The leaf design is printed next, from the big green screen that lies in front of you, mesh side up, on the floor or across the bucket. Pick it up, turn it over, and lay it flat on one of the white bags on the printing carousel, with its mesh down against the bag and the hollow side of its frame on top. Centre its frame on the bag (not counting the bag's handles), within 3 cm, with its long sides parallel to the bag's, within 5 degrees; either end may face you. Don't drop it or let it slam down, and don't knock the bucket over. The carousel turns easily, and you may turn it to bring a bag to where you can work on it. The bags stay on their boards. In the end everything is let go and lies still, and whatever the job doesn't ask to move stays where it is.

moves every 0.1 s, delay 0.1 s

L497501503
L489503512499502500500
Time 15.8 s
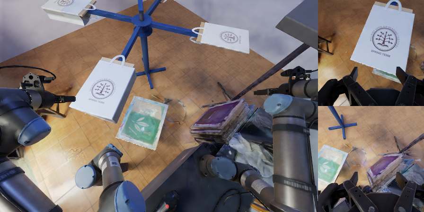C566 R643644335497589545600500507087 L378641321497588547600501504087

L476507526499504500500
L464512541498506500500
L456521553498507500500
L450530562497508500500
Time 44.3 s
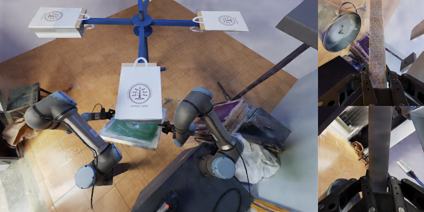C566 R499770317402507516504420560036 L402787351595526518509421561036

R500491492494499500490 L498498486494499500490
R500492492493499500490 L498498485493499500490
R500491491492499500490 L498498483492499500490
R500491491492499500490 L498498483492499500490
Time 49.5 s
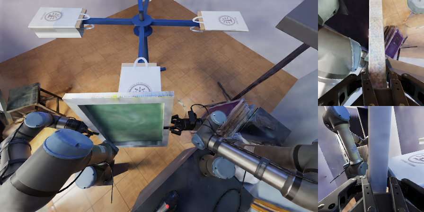C566 R506675297400497497497528596036 L403694291588544485501529596036

R516458524487502504490 L511439524486502505490
R516462532483502503490 L511443530483502504490
R515464538480502503490 L511447535480501503490
R510476533483501502490 L507465530484501502490
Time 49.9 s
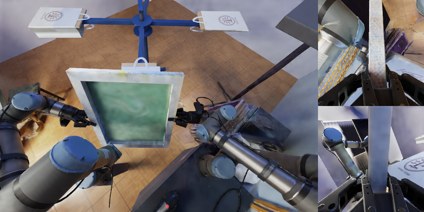C566 R510662305400492500497541591036 L407674298585546476502543590036

R506487523488501501490 L504480521488500501490
R503495516493500500490 L501492513493500500490
R503495516493500500490 L501492513492500500490
R503495517492500500490 L501492514492500501490
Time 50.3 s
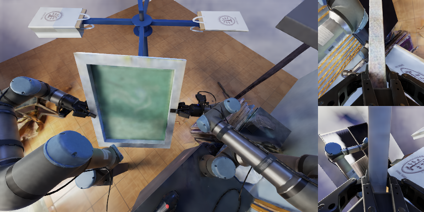C566 R513655315400491503497556583036 L410664307585543468501558582036

R503495516492500500490 L501492514492500500490
R502496513494500500490 L501494511494499500490
R502498512494500500490 L500496511494500500490
R501499514493500500490 L500497512493500500490
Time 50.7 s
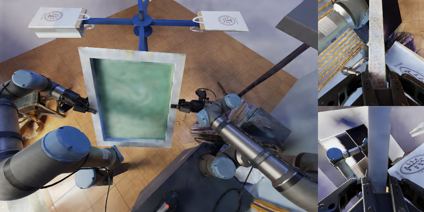C566 R514653320401491503496564577036 L410661312584540464501565576036

R502499517492500500490 L500496515492500500490
R502499517492500500490 L500497514492499500490
R502499517492500500490 L501497514492499500490
R501499518492500500490 L500498514492499499490
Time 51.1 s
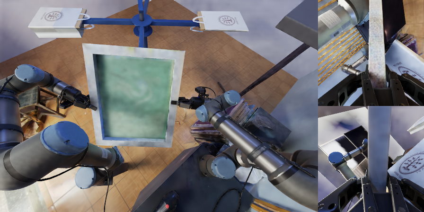C566 R514653326401491504496571571036 L411660316584537461501572569036

R501500512495500500490 L500498510495500499490
R501501511495500499490 L500499510495500499490
R501502513494500499490 L500500511494500500490
R501503517492500499490 L500501514492499500490
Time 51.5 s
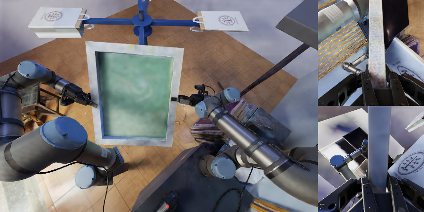C566 R514652330400491505496575566036 L411659320585534459501577564036

R501503517492500500490 L500501514492499500490
R501503517492499500490 L500501514492499499490
R501503518492499500490 L500501515492500499490
R501502513494500500490 L500501510494500499490
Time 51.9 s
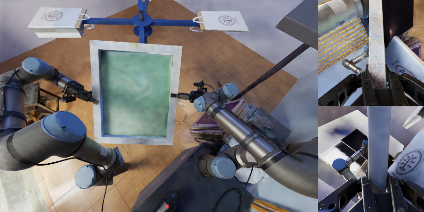C566 R515653337400492505496581558036 L411659325585529457501582557036

R501503512495500499490 L500502510494500500490
R501504513494500499490 L500503510493499500490
R501506517493499499490 L500504514492499500490
R500506516492500500490 L500504513492499499490
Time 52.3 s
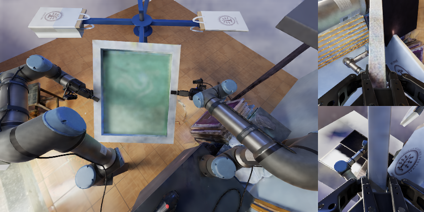C566 R515654341400493505496585552036 L411660329585526455500586550036

R500505517493500500490 L500504514493500499490
R500505516492500500490 L500503513492500499490
R501505515494499499490 L500503512494500499490
R501506513494499499490 L500504511493499499490
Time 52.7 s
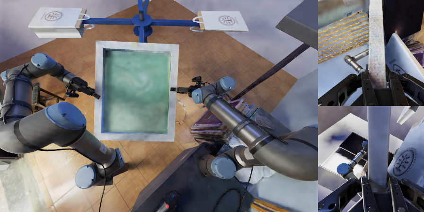C566 R515656347400493505496590544036 L411661333586521453501591543036

R501507514494499499490 L500505512494499500490
R500508515492500500490 L500505512492499500490
R500508516493500500490 L500506513493499500490
R500508515493500500490 L500506513493499499490
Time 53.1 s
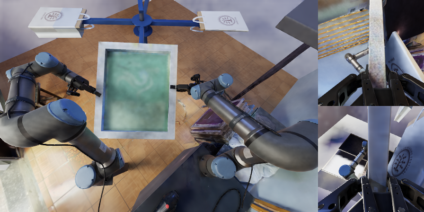C566 R514658352400494504496593537036 L411662337586517452501594535036

R501508516493499499490 L500506513493499499490
R501508515493499499490 L500506512493499499490
R501506510495500499490 L500505508495500500490
R500507510495500500490 L500505508495500500490
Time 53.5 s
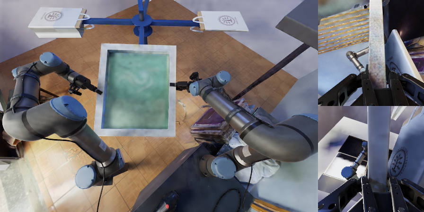C566 R514661357400495504497596529036 L412664341587513452501596528036

R500508511495500500490 L499506509495500500490
R500510515494499500490 L500508512493499499490
R501510514494499499490 L500508512493499499490
R501510515493499499490 L500507512493499499490
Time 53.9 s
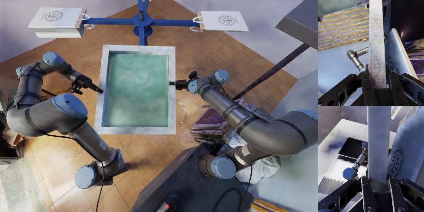C566 R514663361400496504497597524036 L411666345587510451501598522036

R501510514493500499490 L500507511493499499490
R501511514493500500490 L500507511494499500490
R501510513494500500490 L500507510494499500490
R500510512495499500490 L500507510495500500490
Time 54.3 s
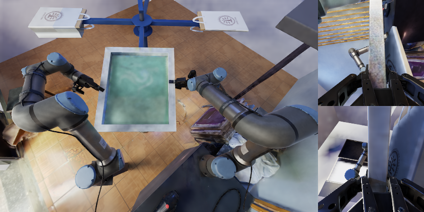C566 R514667366400496504497599516036 L412668348587506452501599514036

R500509510496499500490 L500508509495500499490
R501509509496499500490 L500507508495500499490
R501508509496500500490 L500506507495499499490
R501507508496500499490 L500505507496499500490
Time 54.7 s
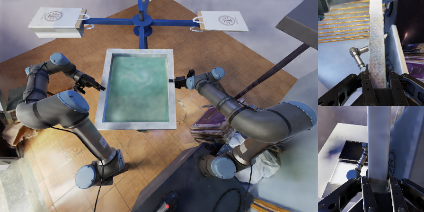C566 R514670370400496503497599511036 L412671351588503452502600509036

R500507508496500499490 L500505506497499500490
R500506507497500499490 L500505506497500500490
R501506506497500500490 L500505505497500500490
R501505505 L500504505497500500490
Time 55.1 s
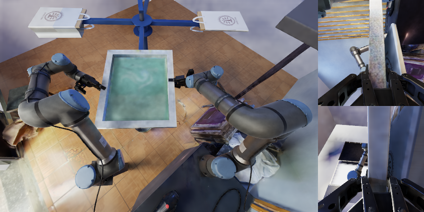C566 R514671372400497503498600507036 L412672353588501452502600506036

R501505505498500500490 L500504504
R501504504498500500490 L500504504498500499490
R501504504 L500504503497500499490
R501504503498499500490 L500503503
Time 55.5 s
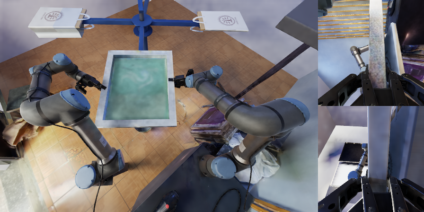C566 R514673374400497503497600505036 L412673354588501452502600504036

R501504503 L500503503
R501503503498500500490 L500502503498499500490
R500503503 L500503503
R500503503 L500503503
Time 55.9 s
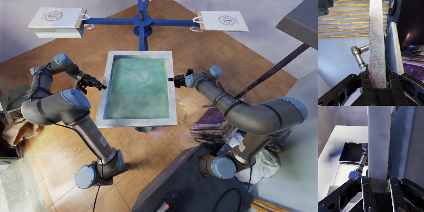C566 R514674375400497502497600504036 L412674355588499452502600502036

R500504502498500500490 L499503502
R500503503 L499502502498500500490
R501503503 L500502503
R501503502 L500503503
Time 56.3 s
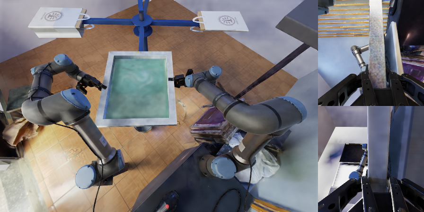C566 R514674375400497502497600502036 L412674356588499453502600501036

R501503502499500499490 L500503502
R500503502 L499503502498500500490
R500503503498499499490 L500503503
R501503502 L500503503
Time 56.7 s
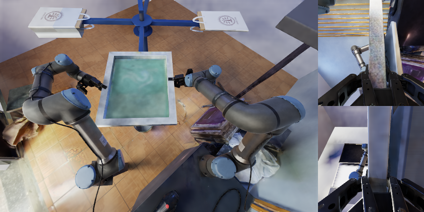C566 R514675376400498502498600501036 L412675356588498453502600500036

R501502502 L500502502
R501502500
hold
hold
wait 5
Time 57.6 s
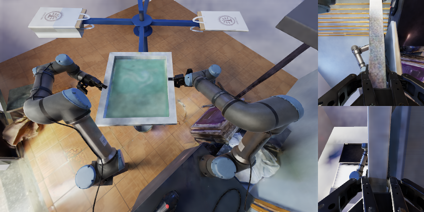C566 R514676377400498501498600500036 L412675357588498453502600499036

R500505500 L499505499
R500509499 L499509498
R499510499 L499510498
R499509499 L498509498
R498509499 L498509498
R498509498 L498510498
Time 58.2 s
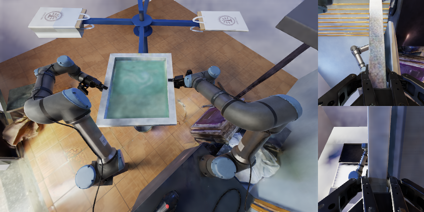C566 R514679376400498501498600500036 L412678357588498453502600499036

R499508499 L498509498
R499505499 L498505499
R499504499 L498505499
R499504499 L498505499
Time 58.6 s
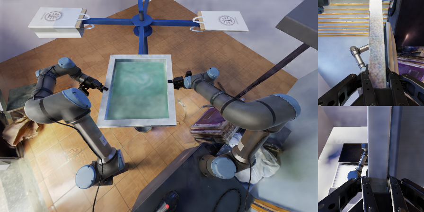C566 R514681376400498502498600500036 L412681356588498453502600499036

R499505499 L498506499
R499505500 L498506498
R498505499 L498506498
R499504500 L498505499
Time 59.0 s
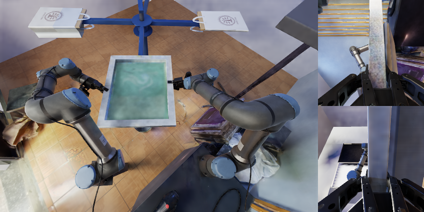C566 R514683376400498501498600500036 L411683356588498453502600499036

R499503500 L498504499
R499503500 L499504500
R499503500 L499504499
R499503500 L499504500
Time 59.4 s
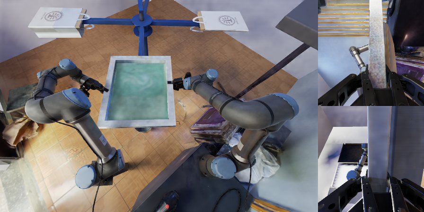C566 R514684376400498502498600500036 L411684356588498453502600499036

R500503500 L499503499
R500502500 L499503500
R499502500 L499503499
R499502500 L499503499
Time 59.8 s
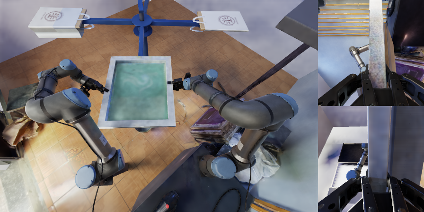C566 R514685376400498501498600500036 L411685356588498453502600499036

R499503500 L499503499
R500503500 L499503500
R500502500 L499503500
R500502500 L499503500
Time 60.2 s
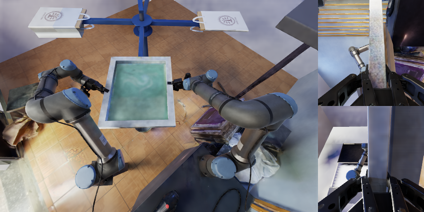C566 R514686376400498501498600500036 L411686356588498453502600499036

R499502500 L499503499
L499502499
L499502499
R500501500
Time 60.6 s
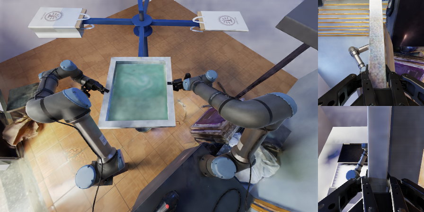C566 R514687376400498501498600500036 L411686356588498453502600499036

hold
hold
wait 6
R500500500500500501540 L499501499499499499540
R500500500500500501540 L499501499499499499540
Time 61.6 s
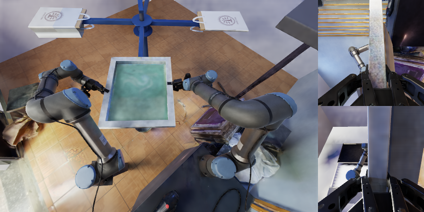C566 R514687375400498501498600500036 L411687356588498453502600499036

R500500500500500500540 L499501500499499500540
R499499500500501500540 L499501500500500500540
R499499500500500500532 L500501500500500500532
R499500500500500500520 L500500500500500500520
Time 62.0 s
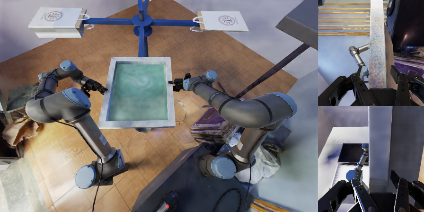C566 R514687376400498502498600500073 L411687356588497453502600498073

R499500499500500500508 L500500500500500500509
hold
hold
hold
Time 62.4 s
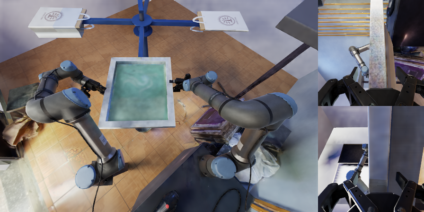C566 R514687375400497502497600500087 L411687356588497453502600498087

hold
hold
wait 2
R506500500500501500500 L494500503
R512500500500503500500 L489500506
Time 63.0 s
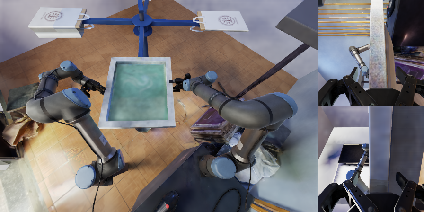C566 R513687375400497502497600500087 L411687356588497453502600498087

R518500501500504500500 L485500508
R518500501500504500500 L486501507
R516500501500504500500 L487501507
R514501500500504500500 L488501506
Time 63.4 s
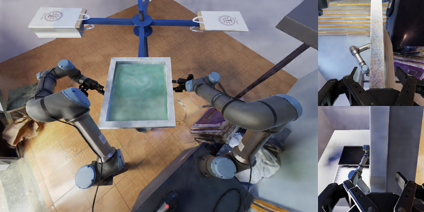C566 R519687375400497506497600500087 L406687358588497453502600498087

R512500501500503500500 L490500506
R512500501500503500500 L490500505
R511500500 L491500505
R510501500500503500500 L492500504
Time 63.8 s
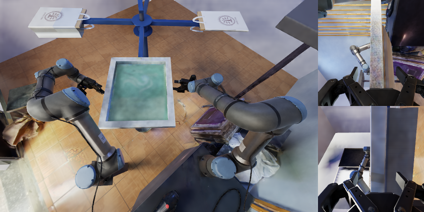C566 R522687376400497510497600500087 L403687360588497453502600498087

R509501501 L493500504
R508500500 L493500503
R508500500500502500500 L494501503
R507500500 L495501503
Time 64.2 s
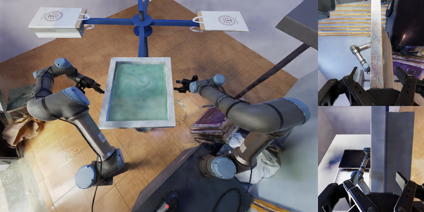C566 R526687375401497512497600500087 L400687362588497453502600498087

R507501501 L495501503
R506500501500501500500 L495500502
R505500500 L496500502
R505501500500502500500 L497500502
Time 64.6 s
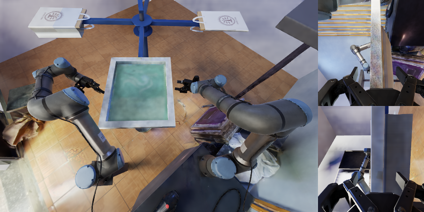C566 R528687375401497514497600500087 L398687362588497453502600498087

R505501501 L497500502
R504501501 L497500501
R504500501 L497500501
R504500500 L497501501
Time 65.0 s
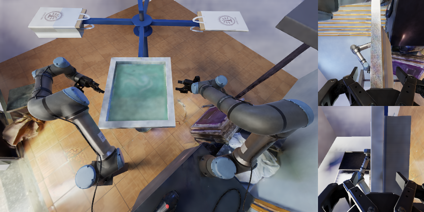C566 R529687376401497515497600500087 L397687363588497453502600498087

R504500500500501500500 L497501502
R504500500 L497501502
R504500500 L497500501
R504500501500501500500 L497500501
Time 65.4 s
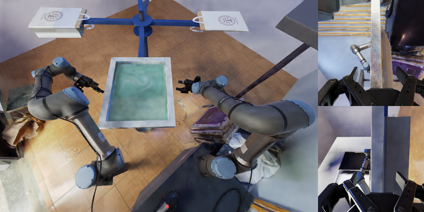C566 R530687375401497516497600500087 L396687364588497453502600498087

R504500500 L497500501
R504501500 L497500502
R504501500500501500500 L497500501
R503501500 L498501501
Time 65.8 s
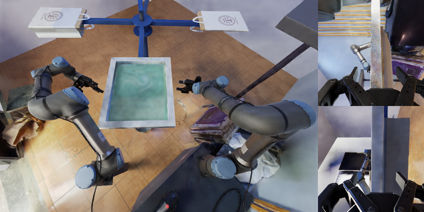C566 R531687375401497516497600500087 L395687364588497453502600498087

R502500501
hold
hold
hold
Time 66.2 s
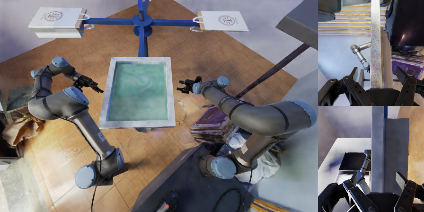C566 R531687376401497517497600500087 L395687364588497453502600498087

hold
hold
hold
hold
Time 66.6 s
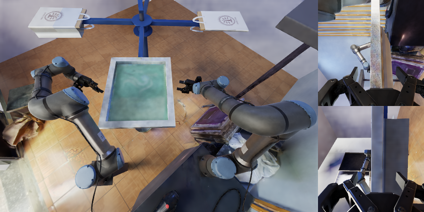C566 R531687376402497517497600500087 L395687364588497453502600498087

hold
hold
hold
hold
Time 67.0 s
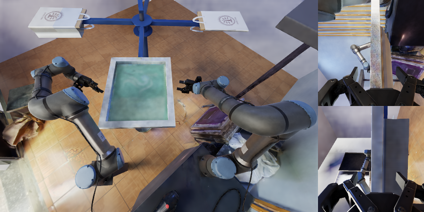C566 R532687376402497517497600500087 L395687364588497453502600498087

hold
hold
hold
hold
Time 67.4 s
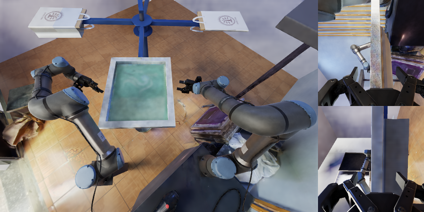C566 R532687376402497517497600500087 L395687364588497453502600498087

done
